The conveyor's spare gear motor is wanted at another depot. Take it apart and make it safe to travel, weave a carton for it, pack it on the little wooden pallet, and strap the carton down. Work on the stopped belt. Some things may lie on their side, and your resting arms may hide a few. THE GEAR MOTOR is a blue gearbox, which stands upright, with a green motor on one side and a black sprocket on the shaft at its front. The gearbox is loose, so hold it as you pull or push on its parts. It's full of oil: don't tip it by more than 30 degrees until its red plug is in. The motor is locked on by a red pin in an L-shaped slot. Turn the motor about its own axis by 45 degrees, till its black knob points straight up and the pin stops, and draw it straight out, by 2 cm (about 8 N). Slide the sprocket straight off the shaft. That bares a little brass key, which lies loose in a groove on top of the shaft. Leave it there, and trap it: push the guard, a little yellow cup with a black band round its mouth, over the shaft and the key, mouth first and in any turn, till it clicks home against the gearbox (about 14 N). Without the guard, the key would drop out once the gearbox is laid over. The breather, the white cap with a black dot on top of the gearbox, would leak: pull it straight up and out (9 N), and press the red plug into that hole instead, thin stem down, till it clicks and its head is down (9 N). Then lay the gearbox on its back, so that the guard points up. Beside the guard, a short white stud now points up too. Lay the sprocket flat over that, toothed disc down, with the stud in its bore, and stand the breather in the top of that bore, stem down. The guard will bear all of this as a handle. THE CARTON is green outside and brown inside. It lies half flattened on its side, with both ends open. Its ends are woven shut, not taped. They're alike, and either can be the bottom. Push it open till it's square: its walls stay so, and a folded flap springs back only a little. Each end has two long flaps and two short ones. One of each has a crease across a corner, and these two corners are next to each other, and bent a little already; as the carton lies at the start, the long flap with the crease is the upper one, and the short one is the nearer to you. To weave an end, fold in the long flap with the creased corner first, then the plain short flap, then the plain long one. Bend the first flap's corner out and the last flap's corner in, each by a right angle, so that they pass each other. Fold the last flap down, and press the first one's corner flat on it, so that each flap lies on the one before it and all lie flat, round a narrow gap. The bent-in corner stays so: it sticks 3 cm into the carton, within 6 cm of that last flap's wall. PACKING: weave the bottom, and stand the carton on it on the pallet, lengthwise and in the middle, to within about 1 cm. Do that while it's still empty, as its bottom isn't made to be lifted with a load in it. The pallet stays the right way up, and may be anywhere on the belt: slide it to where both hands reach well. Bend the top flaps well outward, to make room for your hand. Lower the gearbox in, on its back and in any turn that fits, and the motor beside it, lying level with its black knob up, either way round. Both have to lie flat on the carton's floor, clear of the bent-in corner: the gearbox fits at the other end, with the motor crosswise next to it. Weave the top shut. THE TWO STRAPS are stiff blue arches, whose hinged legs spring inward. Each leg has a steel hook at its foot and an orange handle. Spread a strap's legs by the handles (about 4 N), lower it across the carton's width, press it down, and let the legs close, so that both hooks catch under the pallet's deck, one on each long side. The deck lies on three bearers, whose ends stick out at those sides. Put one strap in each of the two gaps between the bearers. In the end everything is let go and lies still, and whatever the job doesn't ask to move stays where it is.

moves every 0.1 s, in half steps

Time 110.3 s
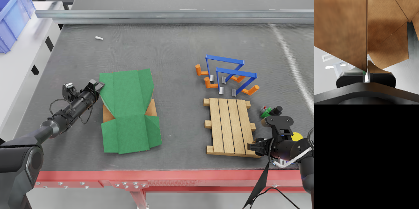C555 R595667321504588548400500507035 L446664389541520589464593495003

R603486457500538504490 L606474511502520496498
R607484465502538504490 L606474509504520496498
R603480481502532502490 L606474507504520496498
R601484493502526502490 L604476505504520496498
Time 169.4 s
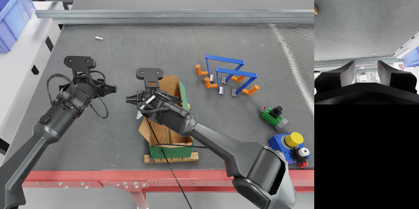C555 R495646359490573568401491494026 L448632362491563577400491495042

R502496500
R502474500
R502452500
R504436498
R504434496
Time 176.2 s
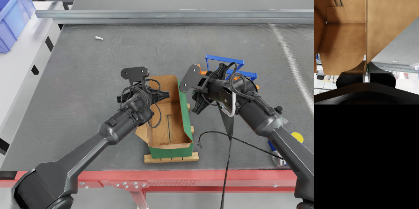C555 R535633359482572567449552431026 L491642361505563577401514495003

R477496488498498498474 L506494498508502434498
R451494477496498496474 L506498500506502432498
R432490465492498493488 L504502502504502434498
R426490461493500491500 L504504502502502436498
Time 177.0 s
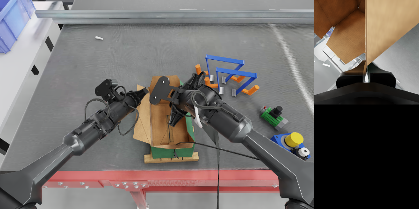C555 R516638349485578561455549426000 L486645361539544581430571495003

R515556481495500488500 L500510502504504432498
R549516493499500492500 L498512500507502430498
R574494505502500494500 L498512500504500434498
R588488508502500494500 L496512504504498440498
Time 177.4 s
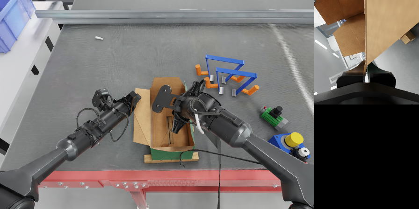C555 R519643347487580559456548424000 L484648360552529580454589498003

R592498508 L497504508502496466498
R590506506 L499496508501496492498
R584522503 L501494510
R580532505 L501496510
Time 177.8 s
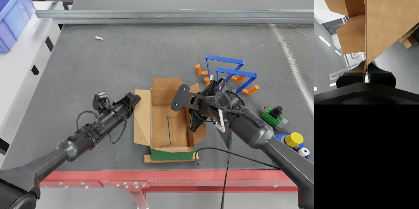C555 R532643348487580559457549424000 L484649360555524580462593498003

R568544504 L499494510
R556554504 L497496510500494496498
R538542500 L497496510500494496498
R524526498 L497496510500494496498
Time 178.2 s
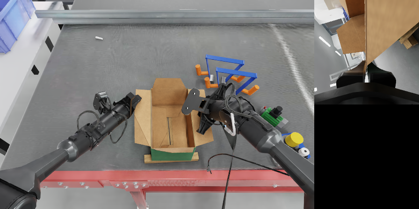C555 R540648349486579560456550425000 L485649360555524580462592498003

R514502497498500496500 L495496510
R512486495 L495496510
R512488495 L495496508
R510492495 L498496506
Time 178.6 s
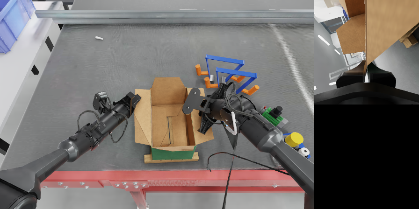C555 R540647349487579560457550425000 L484649360553525581462592497003

R508496497 L502496504
R508498497 L502496502
R508498497 L502496502
R508498497 L502496500
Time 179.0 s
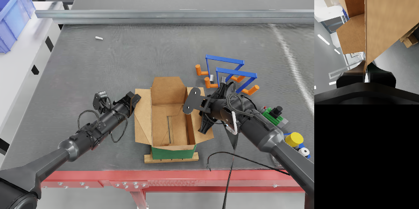C555 R541647349487579560457550425000 L484649360553524581462593497003

R506500498 L502496500
R504500498 L502496500
hold
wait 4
R514492497500504504540 L500496502
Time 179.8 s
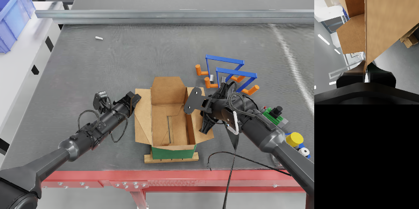C555 R541646349488579560457550425005 L485649361553524581463593497003

R528482494500508506540 L498494504
R537474490499510508540 L498496504
R541470489499510510533 L498498504
R549470487499514512519 L498498504
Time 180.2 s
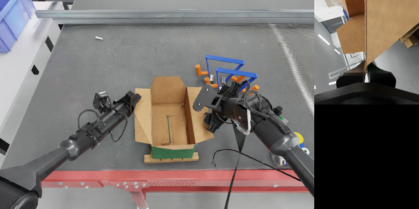C555 R548642347488579560450548427060 L484649361553524581463593497003

R559468486499516514507 L498498502
R575472483499522518500
R586474480497524522500
R596484476496528526500
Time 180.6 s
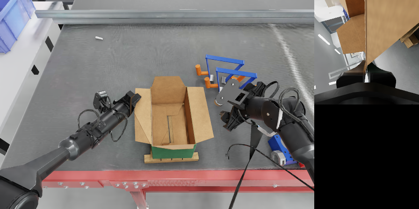C555 R563636344489578562436542436063 L484649361553524581463593497003

R598494474494528528500
R598506472496528530500
R596516472496528532500
R592526474496526532500
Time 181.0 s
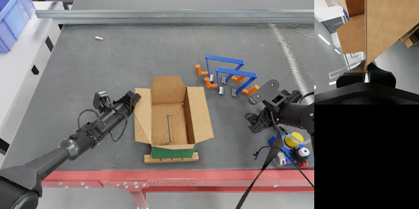C555 R580635340490577563422534447063 L484649361553524581463593497003

R590532476496526534500
R586540478496524534500
R584548479498524536500
R581560483498524536500
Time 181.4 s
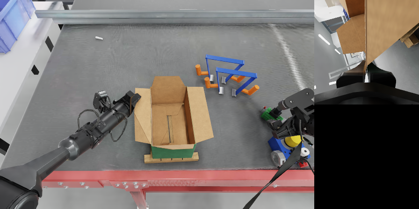C555 R600640334493576565410523464063 L484649361553524581463593497003

R581566485498524538500
R575570487500522536500
R571572489500522536500
R557572492502518532500
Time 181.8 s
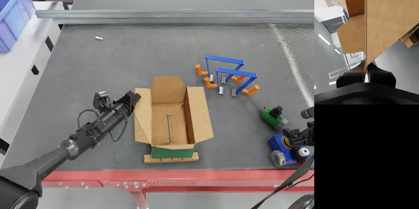C555 R614649330494577564404513476063 L484649361553524581463593497003

R550570497504516530500
R534556502504512524500
R524544506507510520500
R503526508507506518500
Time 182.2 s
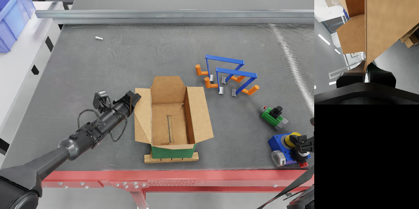C555 R624658327496577564402507484063 L484649361553524581463593497003

R491516511507502518500
R481508513507500518500
R479506513507500518500
R479506513507500518500
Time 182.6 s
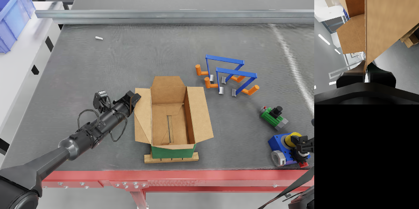C555 R626659327497577564401508486063 L484649361553524581463593497003

R479506513505500518500
R479506509505498516500
R482504505503498512500
R486502503501498508500
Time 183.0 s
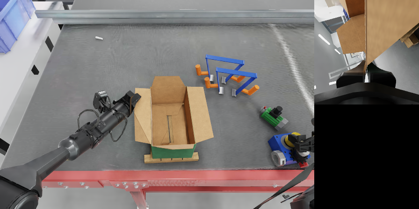C555 R624660328492575566401502487063 L484649361553524581463593497003

R494500502
hold
hold
hold
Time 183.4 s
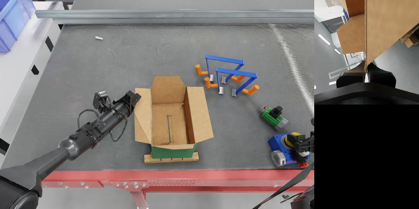C555 R623660328491575566401500486063 L484649361553524581463593497003

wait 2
R500510504
R499520508
R499536512
R499548514500498496500
R501542512
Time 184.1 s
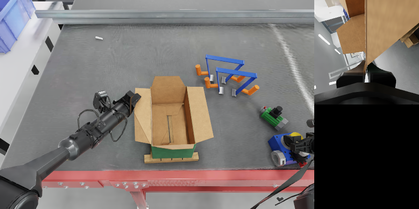C555 R623664330490575566401499486063 L484649361553524581463593497003

R501534510
R504520506500498496496
R502514504
R500508502500498498489
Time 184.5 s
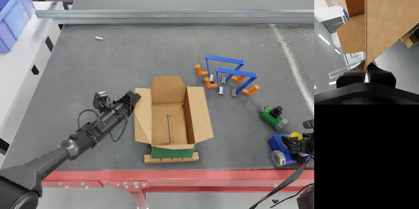C555 R623668331490574566401499485058 L484649361553524581463593497003

R500506502500498496490
R498504500498498496495
R498504500
R498504500
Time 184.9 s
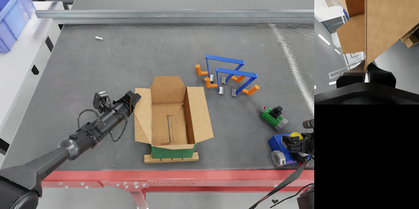C555 R623668331490574566401500485051 L484649361553524581463593497003

R498504498
R500504498498500498460
R500502498500500498460
R502500498500500498460
